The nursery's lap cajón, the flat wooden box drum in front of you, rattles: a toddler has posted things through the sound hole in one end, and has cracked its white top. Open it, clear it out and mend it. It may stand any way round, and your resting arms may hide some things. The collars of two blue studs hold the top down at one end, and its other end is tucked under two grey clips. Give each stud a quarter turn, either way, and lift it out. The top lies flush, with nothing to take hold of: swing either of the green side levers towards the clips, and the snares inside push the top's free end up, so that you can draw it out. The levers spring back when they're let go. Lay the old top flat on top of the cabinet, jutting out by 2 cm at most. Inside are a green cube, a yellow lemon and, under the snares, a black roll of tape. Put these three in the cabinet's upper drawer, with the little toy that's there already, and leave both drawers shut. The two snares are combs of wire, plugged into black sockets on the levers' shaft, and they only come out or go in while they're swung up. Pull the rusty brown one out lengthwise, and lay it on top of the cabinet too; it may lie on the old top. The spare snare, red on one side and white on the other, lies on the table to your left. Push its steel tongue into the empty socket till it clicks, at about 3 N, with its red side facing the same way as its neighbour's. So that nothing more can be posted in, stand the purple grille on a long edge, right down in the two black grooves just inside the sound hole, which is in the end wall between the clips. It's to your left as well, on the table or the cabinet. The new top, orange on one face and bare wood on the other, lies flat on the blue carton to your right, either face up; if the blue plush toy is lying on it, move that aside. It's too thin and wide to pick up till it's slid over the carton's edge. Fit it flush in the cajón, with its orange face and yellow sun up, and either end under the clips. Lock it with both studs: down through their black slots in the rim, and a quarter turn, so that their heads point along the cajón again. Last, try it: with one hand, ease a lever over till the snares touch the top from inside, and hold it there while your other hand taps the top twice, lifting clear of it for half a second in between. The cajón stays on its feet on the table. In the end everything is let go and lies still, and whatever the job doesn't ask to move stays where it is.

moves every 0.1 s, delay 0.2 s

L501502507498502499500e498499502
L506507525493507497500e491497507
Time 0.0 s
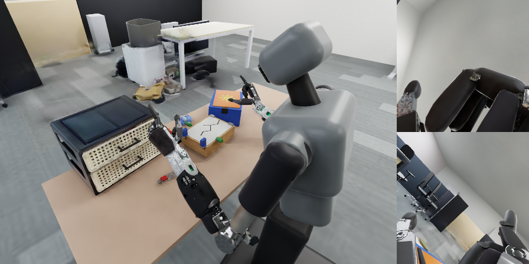C535 R543608496411465528545427552104e627651442 L468586402477447582442441445103e519644327

L514514549485515495500e482494513
L525522568477522494500e475489519
L537531578470526494500e469485525
L549540579463528496500e467480528
L555549570458528498500e466474531
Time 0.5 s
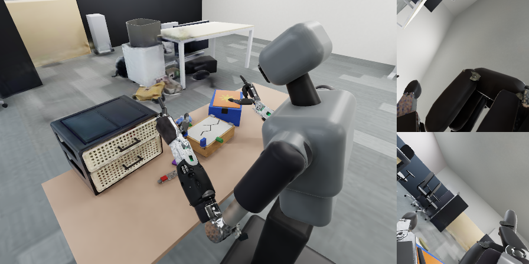C535 R543608496411465528545427552104e627651442 L479596429501479598425435487103e510639334

L554556554455527500500e467470531
L547561536453523502500e469466531
L534558518453517503500e473463528
L519551503456512504500e478463525
L505540494461506505500e483466521
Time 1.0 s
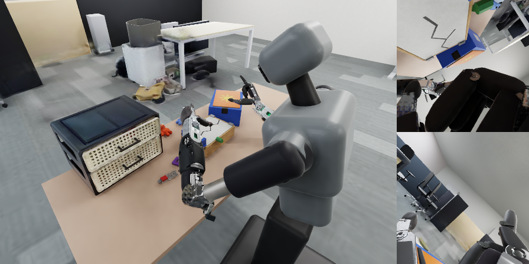C535 R543608496411465528545427552104e627651442 L505626454542557571436464568103e495625349

L496529490468502505500e487470517
L493518491477500504500e491476512
L493510494487499503500e495486507
L497503498495500501500e498495502
hold
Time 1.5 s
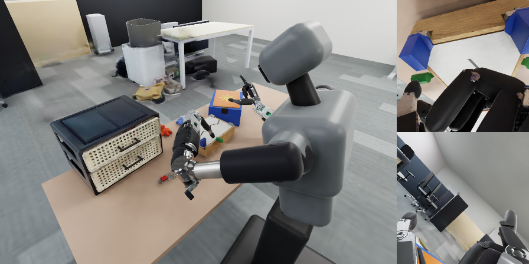C535 R543608496411465528545427552104e627651442 L505640450540586531441499581103e488611357

hold
hold
hold
L500500500500500500460
L500500500500500500460
L500500500500500500462
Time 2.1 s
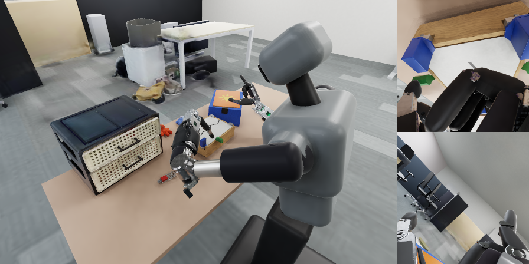C535 R543608496411465528545427552104e627651442 L504641450540587529441500581081e488610358

L500500500500500500480
L500500500500500500493
hold
hold
hold
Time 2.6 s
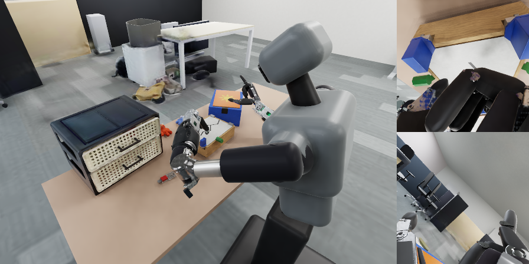C535 R543608496411465528545427552104e627651442 L504641450540587529441500581040e488610358

L500502500
L500503500
L500504500
L500505500
L500505499
L500505499
L500504500
L500505500
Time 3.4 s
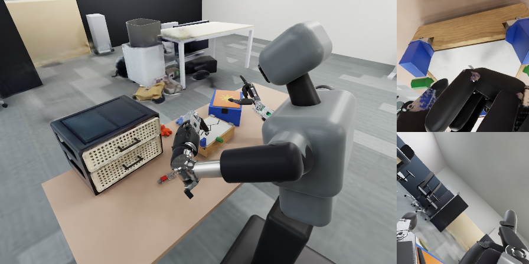C535 R543608496411465528545427552104e627651442 L504642450540587529441500581040e488611358

L500505500
L500505499
L500505500
L500505500
L501505500
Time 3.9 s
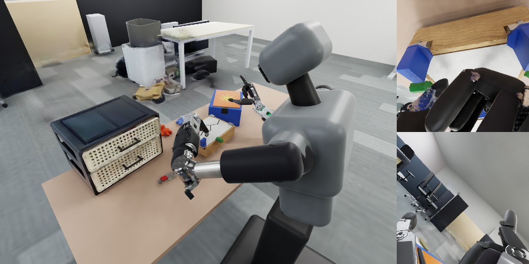C535 R543608496411465528545427552104e627651442 L504644450540587529441500581040e489612358

L500505499
L500504499
L500505500
L500505500
L501505499
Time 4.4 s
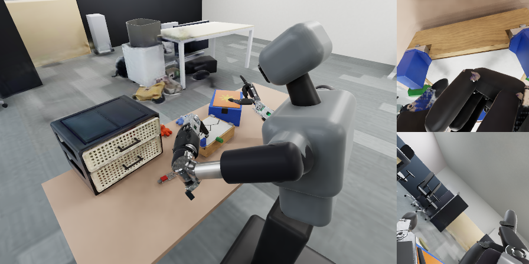C535 R543608496411465528545427552104e627651442 L504646450540587529441500581040e489613358

L500504500
L500505500
L500500500
hold
hold
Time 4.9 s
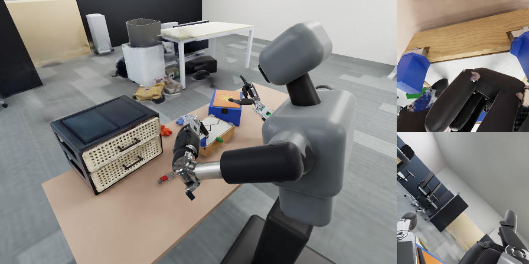C535 R543608496411465528545427552104e627651442 L504647450541586530441500581040e489612358

hold
L500482500
L500463500
L499454496
L499455491
L499456488
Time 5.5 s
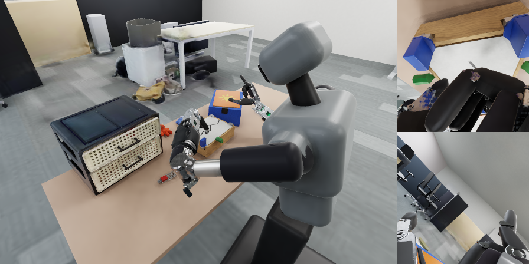C535 R543608496411465528545427552104e627651442 L504635449540587529441501581040e487607357

L499456487
L499457486e489469488
L499456487e490466487
L498475492
L500493498
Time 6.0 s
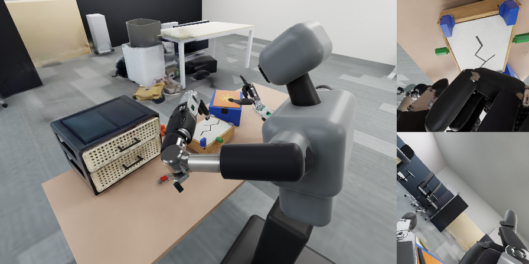C535 R543608496411465528545427552104e627651442 L504613442541587529441501581040e482597353

hold
hold
L502501500e500500500
L507503501500501500500e500497501
L514506502500503501500e500492504
L519509503499505502500e500486507
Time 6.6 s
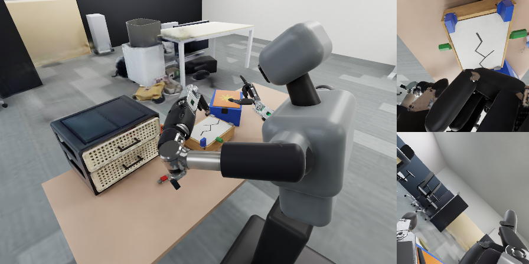C535 R543608496411465528545427552104e627651442 L505612442541587529441500581040e481591352

L521512502498506502500e500482509
L521516501497505503500e501479510
L519519499496503503500e502477510
L515521497495501504500e503474510
L509523495495499505500e504473510
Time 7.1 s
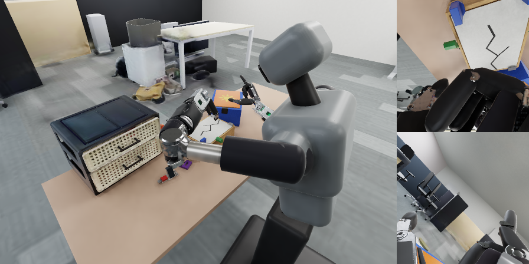C535 R543608496411465528545427552104e627651442 L514618442540589523448502585040e482584355

L502524492495497505500e505472508
L494524490495494506500e506472507
L486521490495491507500e507473506
L481518489495490508500e508475505
L477515489496489508500e508478504
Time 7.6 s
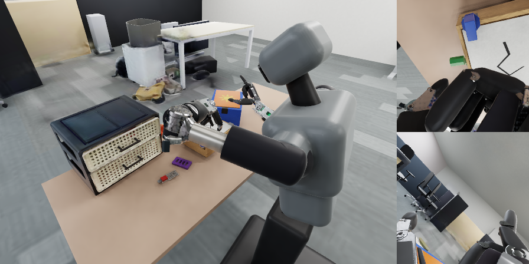C535 R543608496411465528545427552104e627651442 L515632438530594516440505580040e484570360

L476511490497489508500e507480503
L478507491498491507500e506484502
L483504493499493505500e505488501
L489502496500496503500e503493500
L495500498e501497500
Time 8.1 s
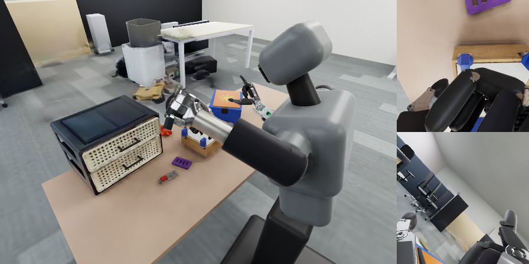C535 R543608496411465528545427552104e627651442 L504637433515598515426501567040e488561362

hold
hold
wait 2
L500503500
L501506500
L501507500
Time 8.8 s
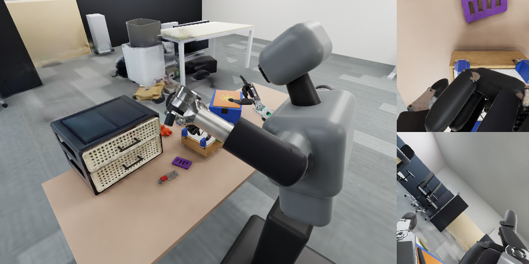C535 R543608496411465528545427552104e627651442 L503637433514598516425500567040e488559362

L501506500e504497507
L500505500e505496507
L500504500
L500504500
L500504500
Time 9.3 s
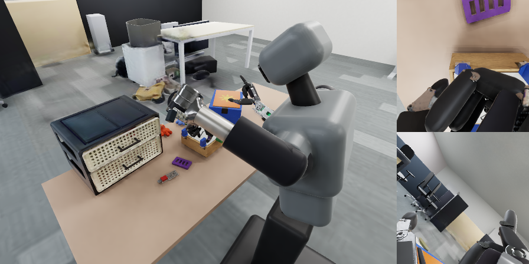C535 R543608496411465528545427552104e627651442 L503640433514598516425500566040e489559364

L500504501
L500505501
L500505500
L500504500e503498505
L500504500e504497506
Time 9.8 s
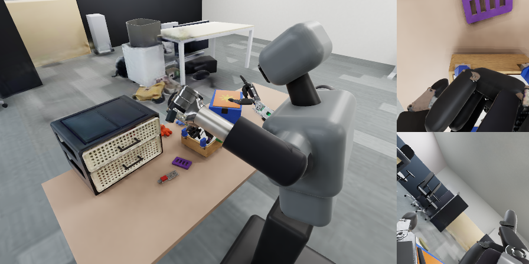C535 R543608496411465528545427552104e627651442 L503642433514598516425500566040e489560365

L500504501
L500504501
L500503500
L500502500
hold
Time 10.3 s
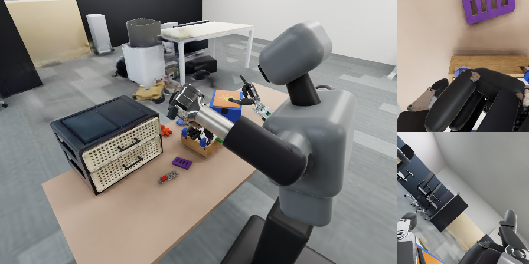C535 R543608496411465528545427552104e627651442 L503644433514598516425500567040e490560366

hold
hold
L500501500500499500464
L500500500500499500464
hold
L500500500500500500495
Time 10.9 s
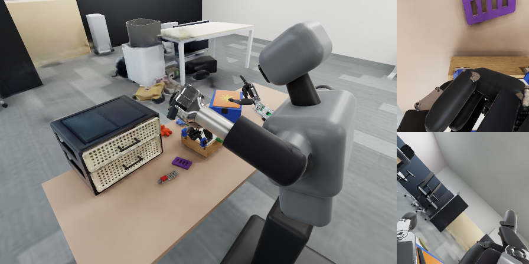C535 R543608496411465528545427552104e627651442 L503644433514598516425500566013e490560367

L500500500500500500495
hold
L500500500500508500495
L500500500500516500495
L500500500500519501495
L500500500500519501495
L499500500500518500495
L499500501500518500495
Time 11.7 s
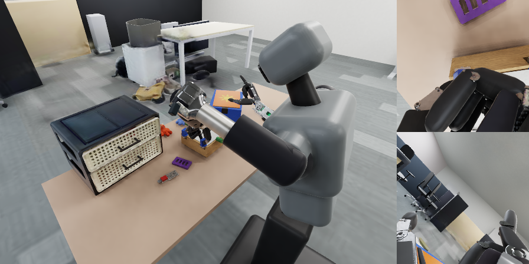C535 R543608496411465528545427552104e627651442 L504644433517598512442500582013e491559368

L499500501500519501495
L499500500500519501495
L499500500500518500495
L499500500500518500495
L499500500500519500495
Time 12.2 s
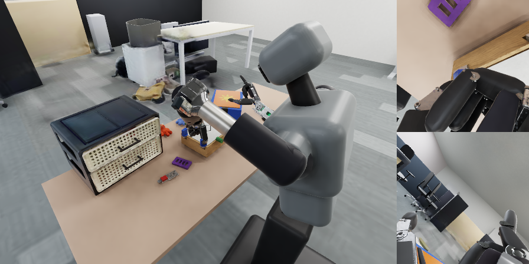C535 R543608496411465528545427552104e627651442 L504644433520598506474500597013e493558370

L499500501500519500495
L499500501500518501495
L499500500500518501495
L499500500500519500495e498507502
L499500500500519500495e497508501
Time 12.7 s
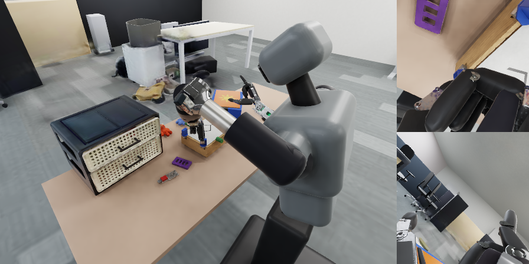C535 R543608496411465528545427552104e627651442 L504644433521598498509500600013e494559373

L500500501501518499495
L500500501500518500495
L500500501500518500495
Re500500500 L499501500500511500495e498506500
L499501500500511500495
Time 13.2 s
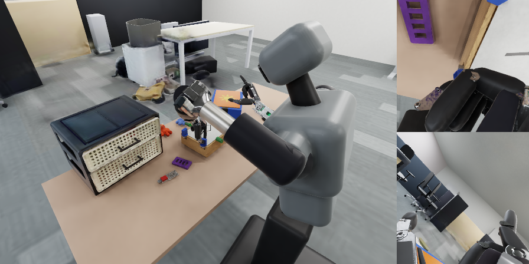C535 R543608496411465528545427552104e627651442 L504644433519598491543500590013e494561375

L500500500500508500495
hold
hold
hold
Le491509492
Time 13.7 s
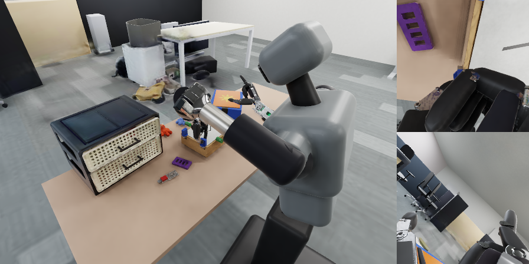C535 R543608496411465528545427552104e627651442 L503644432517598488555500584013e493565375

Le484520484
Le482526481
Le483529481
Le484533480
L497500500e487535481
L496500499e490536482
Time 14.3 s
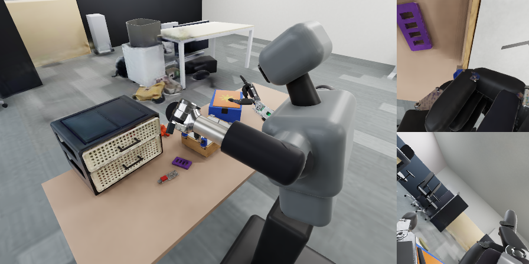C535 R543608496411465528545427552104e627651442 L504644433517598488556501583013e487574369

L495500499e493526486
L494501497
L493500498
L494500498
L495500498
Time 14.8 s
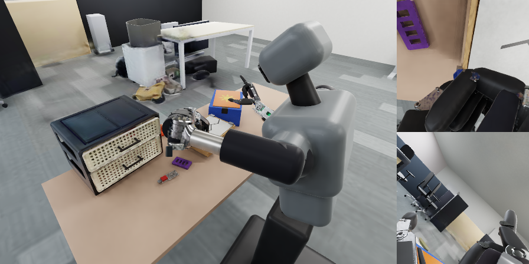C535 R543608496411465528545427552104e627651442 L505644433518598489556499583013e485582365

L496500499
L498500499
hold
L499500500501508500495
L499501500501516500495
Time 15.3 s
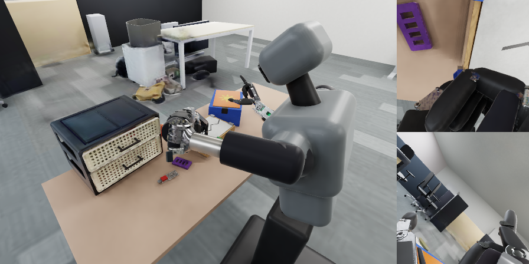C535 R543608496411465528545427552104e627651442 L504644433518598488555500583013e484585364

L500500501500510500495
hold
hold
hold
L500500501
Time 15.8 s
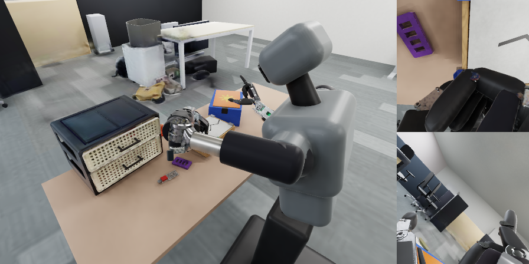C535 R543608496411465528545427552104e627651442 L503644433516598487566500575013e485585366

L499499502
hold
L500498501
L501498500e501491502
L502498499e501490502
L501498499
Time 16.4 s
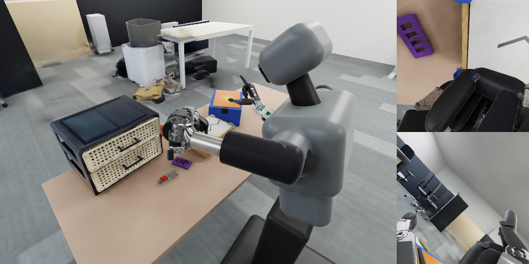C535 R543608496411465528545427552104e627651442 L503644433516598486566500575013e485584366

L502498499
L502498499
L502498499
L501498500
L501498500
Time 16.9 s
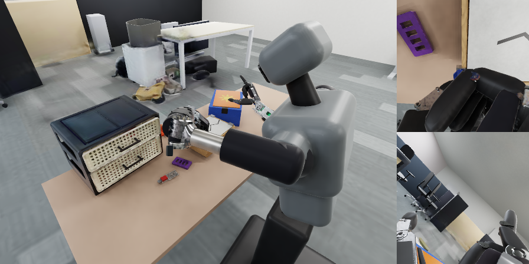C535 R543608496411465528545427552104e627651442 L503643432515598486566500575013e485582366

L500497500
L500497501e501492502
L500498501e501493502
hold
hold
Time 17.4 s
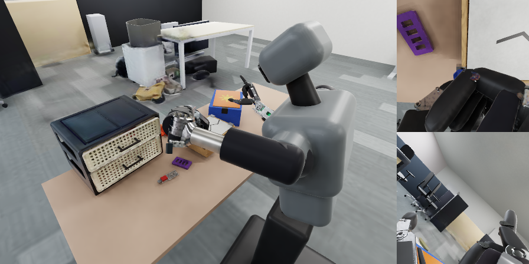C535 R543608496411465528545427552104e627651442 L503642432515598486566500575013e485580366

hold
L502482497
L502465494
L503459490
L506461485
L504477490e500479489
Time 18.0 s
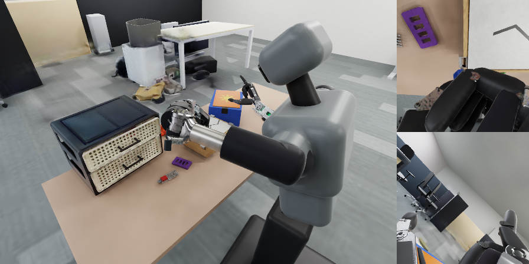C535 R543608496411465528545427552104e627651442 L504634430516598486566500575013e485575364

L502493498e502489498
hold
hold
L500501500e500500499
L498503500501499502495e499501499
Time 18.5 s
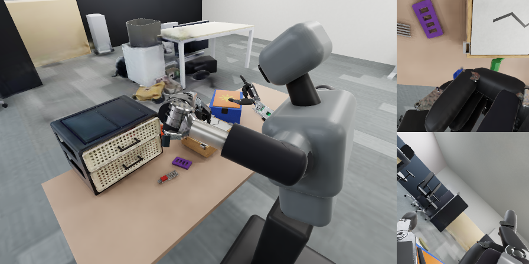C535 R543608496411465528545427552104e627651442 L505626427516598487566500575013e484569360

L495507501503498504495e499502498
L491511501504498505495e498503497
L488515500504498507495e498503497
L486518501506497508494e498504496
L484519501507497509494e497505495
L481520500508498511494e497505494
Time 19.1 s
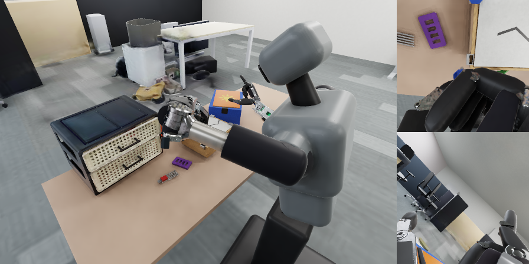C535 R543608496411465528545427552104e627651442 L501631428506600494563501577013e484570359

L481521501510500512494e497506493
L481521501511501512494e497506493
L481520501513503512494e497506492
L482519500514506512494e497506492
L485518500514508512494e497507492
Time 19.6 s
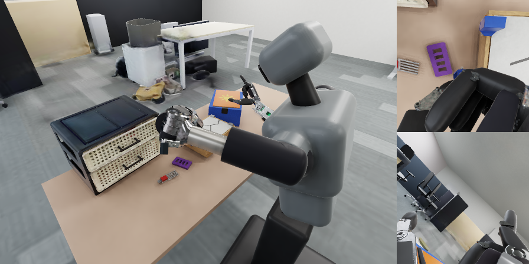C535 R543608496411465528545427552104e627651442 L490642430482597516564499577013e482573355

L488516500515510512494e497508492
L492514499515512512494e497507491
L497513498515515511494e498507491
L503512497514517509494e498507491
L507511494514519508494e498507491
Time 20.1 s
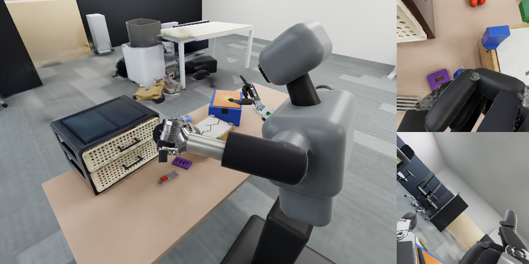C535 R543608496411465528545427552104e627651442 L484650431469582549580494560013e481576351

L512510492514521507494e498506491
L517510489512522506494e498506491
L521509487511523505494e499506491
L523509484510524504494e499506492
L524509481508524503494e499505492
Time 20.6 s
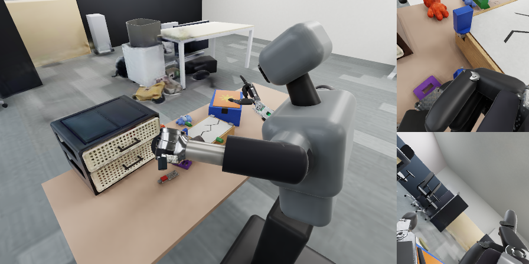C535 R543608496411465528545427552104e627651442 L491654427483564575596495526013e480579347

L525508479507523501494e499505492
L524507478507521501494e499504493
L522507478506519501494e500504494
L520506479504518500494e500504495
L518505481503515500494e500503495
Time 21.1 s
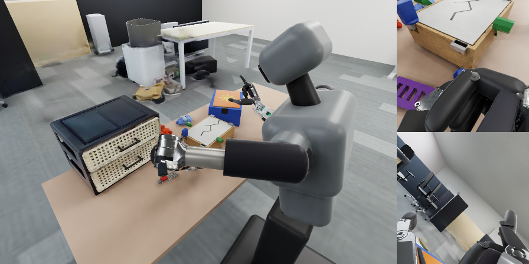C535 R543608496411465528545427552104e627651442 L504658417516551584598499483013e480581343

L514504484503512500494e500502496
L510503488502509499494e500502498
L505502493501505499494e500501498
L502501497e500501499
hold
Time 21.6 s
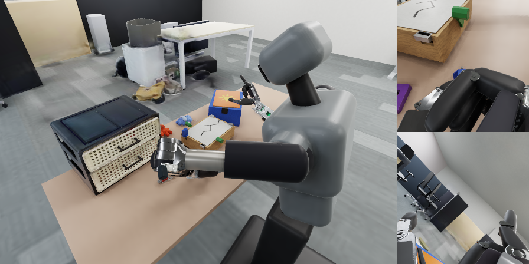C535 R543608496411465528545427552104e627651442 L511660409535547581592500460013e480582341

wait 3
L500502500
L500503500
L500504500
L500504500
L500504500
L500504501
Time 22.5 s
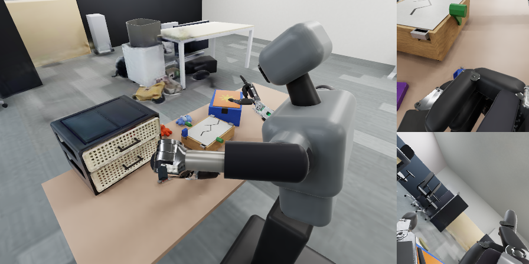C535 R543608496411465528545427552104e627651442 L511661409536546581591500459013e479583341

L500504501
L500502500
hold
hold
hold
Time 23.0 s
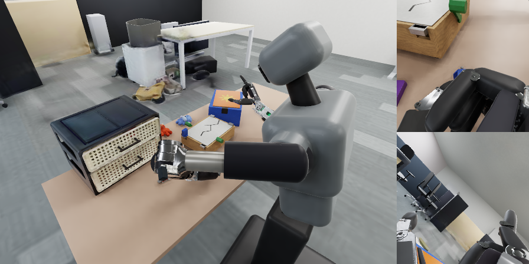C535 R543608496411465528545427552104e627651442 L511662409536546581591500459013e480584342

L501500501500500500524
L500500501500499500524
L500500500500500500512
L501500500499500500506
L501500500500500500505
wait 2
